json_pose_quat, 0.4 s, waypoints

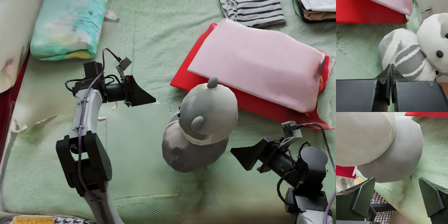R 291 -119 181, 73 65 -22, 33 -61 -72, 87. L 461 170 192, 30 -92 -26, -54 -38 75, 0. Camera 0 -3 960, 47 13 -87, 6 -99 -12
{"right": {"position": [0.291, -0.119, 0.181], "rotation": [0.438, -0.780, 0.037, -0.445], "gripper": 0.087}, "left": {"position": [0.461, 0.170, 0.192], "rotation": [0.536, 0.779, -0.144, 0.292], "gripper": 0.000}}

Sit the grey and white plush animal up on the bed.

{"right": {"position": [0.278, -0.101, 0.147], "rotation": [0.420, -0.820, 0.122, -0.371]}, "left": {"position": [0.465, 0.148, 0.154], "rotation": [0.555, 0.806, -0.093, 0.186]}}
